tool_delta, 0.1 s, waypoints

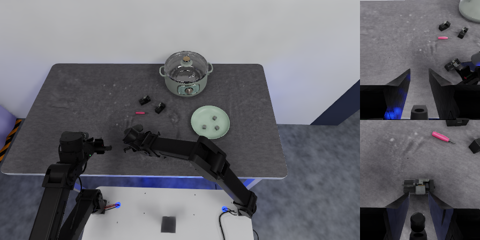R -194 879 422, -29 78 56, 89 0 46, 31. L -342 738 352, 1 64 77, 100 0 -1, 32. Camera 926, 0 86 52, 100 1 0

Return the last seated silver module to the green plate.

R500502502498501501501 L500500500499500501501
